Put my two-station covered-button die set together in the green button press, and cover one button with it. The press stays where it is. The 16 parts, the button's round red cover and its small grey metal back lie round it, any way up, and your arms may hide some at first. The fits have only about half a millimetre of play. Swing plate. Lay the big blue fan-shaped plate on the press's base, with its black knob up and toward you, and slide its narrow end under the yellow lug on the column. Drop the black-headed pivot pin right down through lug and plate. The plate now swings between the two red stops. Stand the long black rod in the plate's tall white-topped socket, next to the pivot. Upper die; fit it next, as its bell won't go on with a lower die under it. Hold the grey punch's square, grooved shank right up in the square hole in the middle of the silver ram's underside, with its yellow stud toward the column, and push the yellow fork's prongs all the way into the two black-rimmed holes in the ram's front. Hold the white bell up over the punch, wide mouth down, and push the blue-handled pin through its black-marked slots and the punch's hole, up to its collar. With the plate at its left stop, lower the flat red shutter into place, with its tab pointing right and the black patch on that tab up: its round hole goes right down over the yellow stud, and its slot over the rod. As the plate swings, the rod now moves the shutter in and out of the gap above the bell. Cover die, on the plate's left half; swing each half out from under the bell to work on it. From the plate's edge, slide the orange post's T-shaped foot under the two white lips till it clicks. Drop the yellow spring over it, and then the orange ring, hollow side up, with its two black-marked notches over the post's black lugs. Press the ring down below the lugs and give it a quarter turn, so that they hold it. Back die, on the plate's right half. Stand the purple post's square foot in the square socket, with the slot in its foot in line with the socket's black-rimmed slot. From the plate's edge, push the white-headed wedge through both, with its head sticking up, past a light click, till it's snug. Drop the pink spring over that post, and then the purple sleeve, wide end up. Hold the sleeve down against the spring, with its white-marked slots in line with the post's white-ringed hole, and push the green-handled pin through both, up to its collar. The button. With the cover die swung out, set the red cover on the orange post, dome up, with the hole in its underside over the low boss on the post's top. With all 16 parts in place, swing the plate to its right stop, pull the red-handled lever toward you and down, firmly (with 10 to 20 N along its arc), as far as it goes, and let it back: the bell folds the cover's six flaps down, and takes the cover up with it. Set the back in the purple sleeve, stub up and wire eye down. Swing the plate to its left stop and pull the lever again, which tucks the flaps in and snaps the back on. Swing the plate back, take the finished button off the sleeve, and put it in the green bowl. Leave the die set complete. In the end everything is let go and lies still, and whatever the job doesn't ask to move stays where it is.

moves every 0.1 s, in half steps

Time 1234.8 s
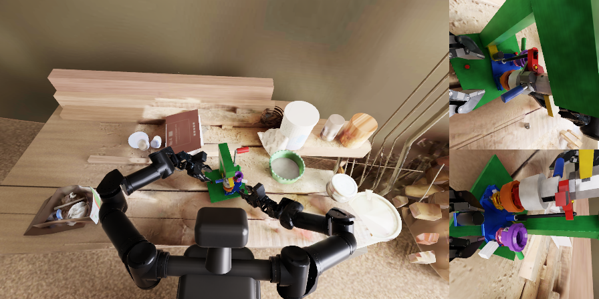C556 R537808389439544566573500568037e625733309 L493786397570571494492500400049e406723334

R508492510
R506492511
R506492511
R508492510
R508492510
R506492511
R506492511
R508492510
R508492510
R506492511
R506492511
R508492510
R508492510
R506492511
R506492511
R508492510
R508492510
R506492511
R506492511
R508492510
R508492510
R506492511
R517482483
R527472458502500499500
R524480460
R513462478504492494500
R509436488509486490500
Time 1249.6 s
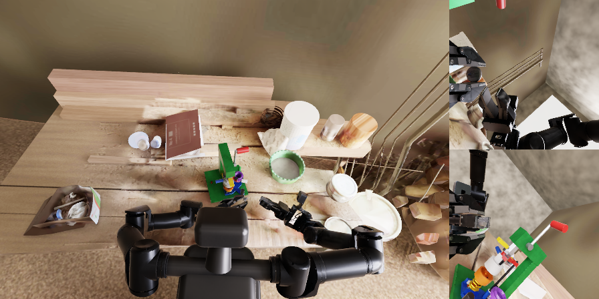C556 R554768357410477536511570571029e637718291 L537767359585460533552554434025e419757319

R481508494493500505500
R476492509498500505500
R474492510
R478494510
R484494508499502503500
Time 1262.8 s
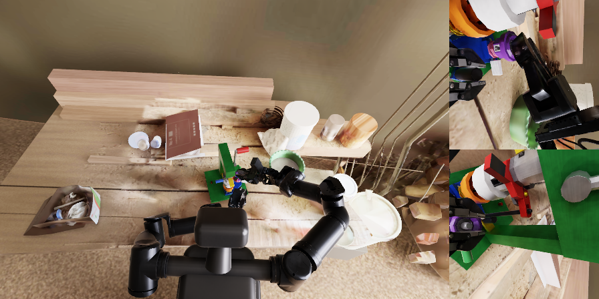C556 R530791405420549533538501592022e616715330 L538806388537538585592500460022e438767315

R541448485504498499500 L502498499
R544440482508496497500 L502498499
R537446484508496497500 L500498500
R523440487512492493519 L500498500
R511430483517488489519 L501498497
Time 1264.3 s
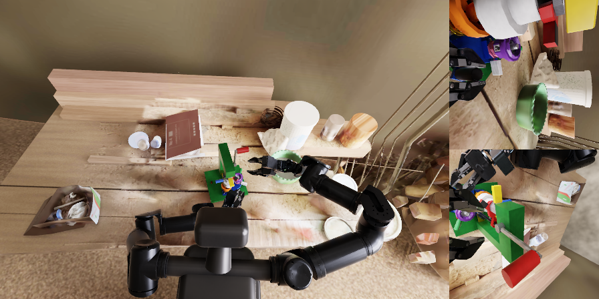C556 R540747392422555530507461592041e632696309 L535806385550538578584500446022e429763316

R505416483522486490500 L486502490499512503490
R502416489524486489500 L485502488499512503490
R502414493524486489500 L485502488500514500490
R501428497520488491500 L486502490500512500490
R496442525522486490500 L484502491501512502490
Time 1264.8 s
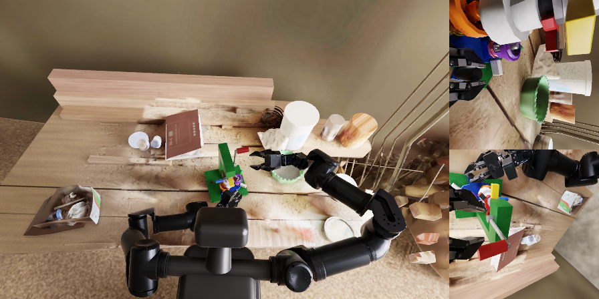C556 R541729390424558530491445583041e634692305 L532806382558538572578500437022e422760317

R490450548526482489500 L481502490501516502490
R490464544518488491500 L485502493500512500490
R473492537511494494500 L485502493500510500490
R457514541509494495500 L481502490501514502490
R465514527505494496500 L485504493501510502490
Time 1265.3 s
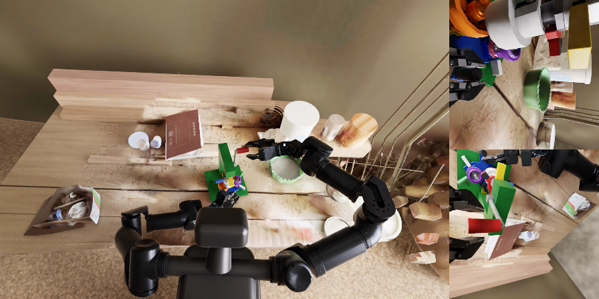C556 R535726401425559531480436574041e628688315 L529806380566538564570500428021e416757317

R464524519 L483502493500510500490
R456532520 L480502492500516500490
R465528509 L476502492501518502490
R488512502 L476502492501518502490
L476502492501518502490
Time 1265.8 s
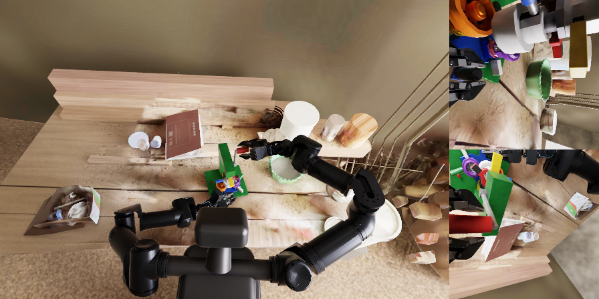C556 R528730404425559530480436574041e624688321 L524806378575538554558500419022e410753317

L475502494501518502490
L475502496500516500490
L477502496500516500490
L475502496501518502490
L473502497501518502490
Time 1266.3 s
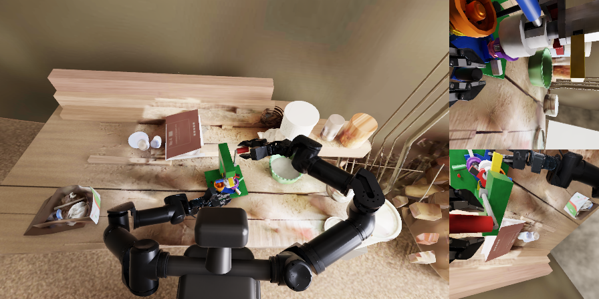C556 R529730404425559530480436574041e624688321 L519806377583538541544500410022e406748317

L474502499501518502490
L474502499500516500490
L475502501500516500490
L475502501501518502490
L475502503501518502490
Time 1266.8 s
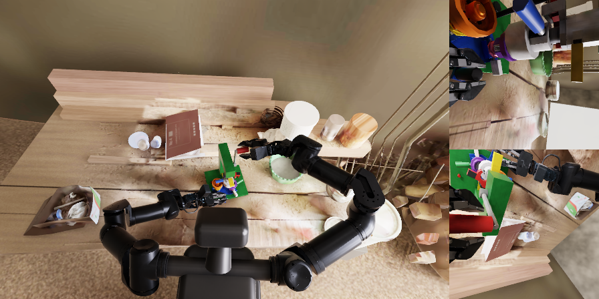C556 R529730404425559531480436574041e624688321 L514806376588538526529499404022e403745317

L475502503500516500490
L475502503500516500490
L476502504501518502490
L474502505501518502490
L479502506503514501490
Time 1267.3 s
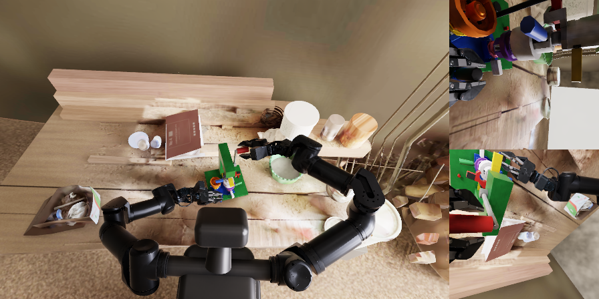C556 R529730404425559531480436574041e624688321 L508806376592538512513499401022e403743319

L485502505502508499490
L489502504500506500490
L487502505501508502490
L487502505501506502490
L488502507500504500490
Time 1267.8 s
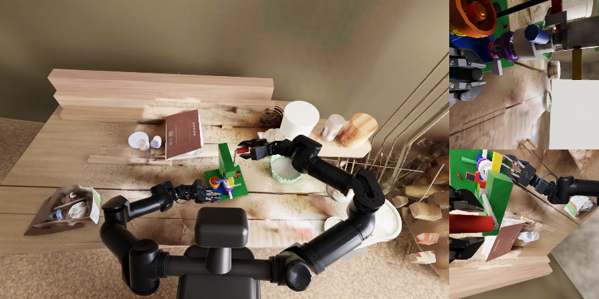C556 R529730404425559531480436574041e624688321 L506806377592538506506500400021e404743320

L487502505500506500490
L488502507
L491502505
L493502505
L493502505e500492506
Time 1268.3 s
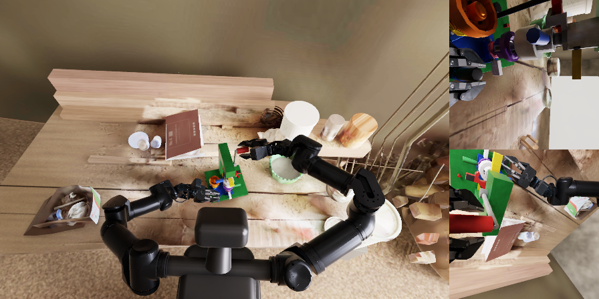C556 R529730404425559531480436574041e624688321 L505806377592538503503500400022e404743321

L493502505e500492506
L493504505
L493502505
L493502505
L493502505
R507508478512500504500 L497502503
R512514457524500506500 L500500500500500500490
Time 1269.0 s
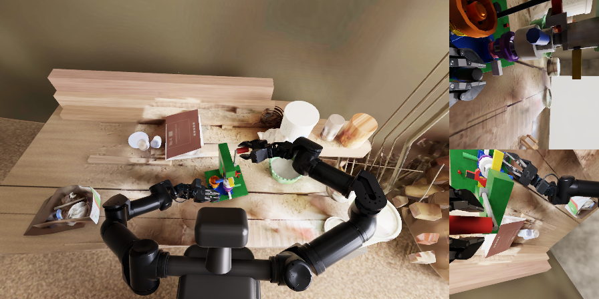C556 R529730402424555535481430569041e626689318 L505806377592538503503500400022e404742321

R516520445526500508500 L500500500500500500514
R515518448526500508500 L500500500500500500507
R514524450524498508500 L498502501500500500505
R515528452524498508500
R513534455524500508500
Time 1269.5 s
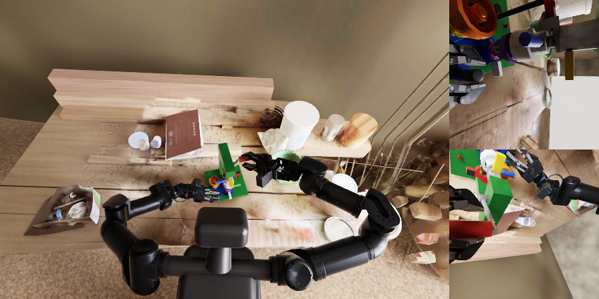C556 R532733391420538547487413547042e634696305 L504806377592538503503500400029e404742321

R513538455524500506500
R512544457524500506500
R511548460524500506500
R510552464522500507500
R509554467520500508500
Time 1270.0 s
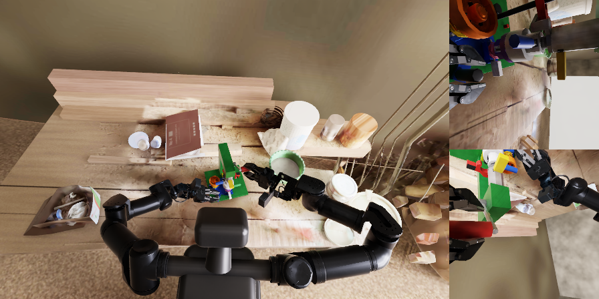C556 R534739383418517555494403522043e638702297 L504806377592538503503500400029e404742321

R506544476510500503500
R506544481500502500500
R505536485503502501500
R505538483502500499500
R504530488
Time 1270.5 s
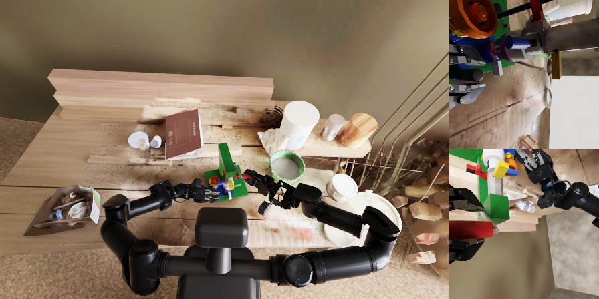C556 R535745380418512556496401515043e638704295 L504806377592538503503500400029e404742321

R505528490
R503526490
R503528490
R504528492
R504526492
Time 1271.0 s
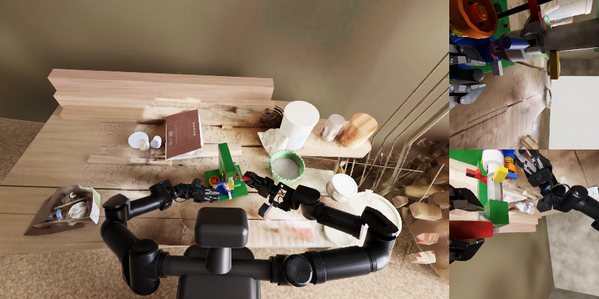C556 R535747379418512556496401515043e638705295 L504806377592538503503500400029e404742321

R504528492
R504528492
R504528492
R504526492
R504526492
R504526492
R504526492
R504526492
R504526492
R504526492
R502514495497500499500
R500500500500500500500
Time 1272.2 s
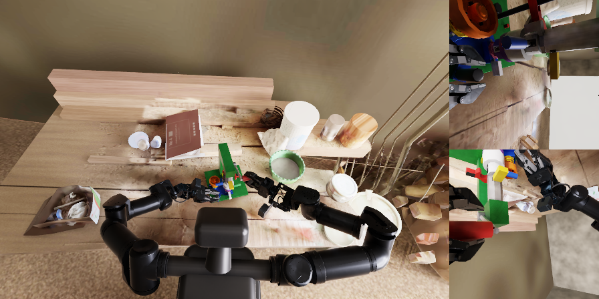C556 R535748379418511556497401514044e638705296 L504806377592538503503500400029e404742321

R498478511488500496500
R496456525474500492500
R493442532473500491500
R491448535473500491500
R490456538471500491500
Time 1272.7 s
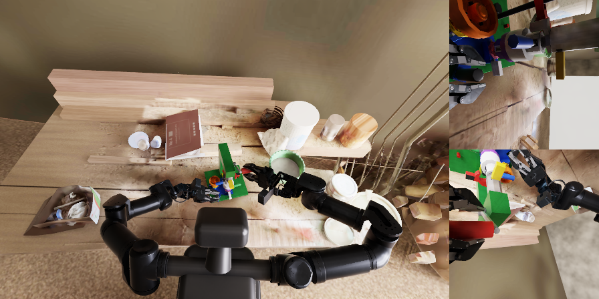C556 R534740385419530551490408539043e637701299 L504806377592538503503500400029e404742321

R490460542471498489500
R489464545471498489500
R487468547471500489500
R487476547473500491500 L500498500500500500484
R489482540478500491500 L500500500500500500484
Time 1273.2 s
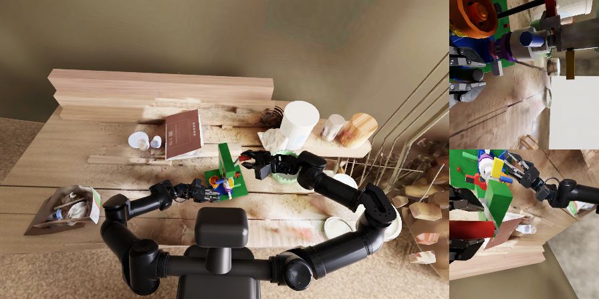C556 R531733395422549539483424562042e631693311 L504806377592538503503500400023e404742321

R490488531481500494500 L500500500500500500489
R492490526486500497500 L501500502500500500492
R493492522490498497500 L501500502500500500492
R495494517492498496500 L500500500500500500492
R497494514495500498500
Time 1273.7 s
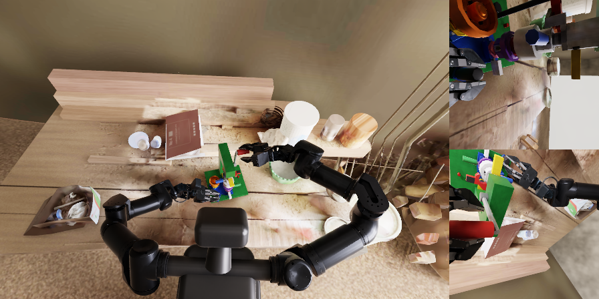C556 R530732401424556533481432571042e627690318 L504806377593538503503500400022e404742321

R496494512495500498500
R495494510495500498500
R495494510495500498500
R495494510495500498500
R496492508
